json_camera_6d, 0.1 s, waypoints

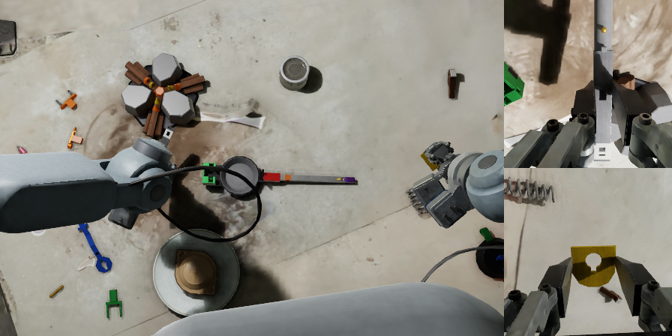R 341 -15 1092, -2 -15 99, -64 -75 -13, 39. L -189 -16 1145, -8 -11 99, -89 -43 -12, 15. Camera 1204, 0 -20 -98
{"right": {"position": [0.341, -0.015, 1.092], "rotation": [-0.764, 0.640, 0.082, -0.645, -0.754, -0.127], "gripper": 0.039}, "left": {"position": [-0.189, -0.016, 1.145], "rotation": [-0.441, 0.895, 0.069, -0.894, -0.432, -0.118], "gripper": 0.015}}

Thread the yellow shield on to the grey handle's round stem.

{"right": {"position": [0.319, -0.019, 1.080], "rotation": [-0.606, 0.787, 0.118, -0.792, -0.584, -0.177], "gripper": 0.000}, "left": {"position": [-0.166, -0.025, 1.143], "rotation": [-0.236, 0.971, 0.033, -0.970, -0.234, -0.072], "gripper": 0.000}}
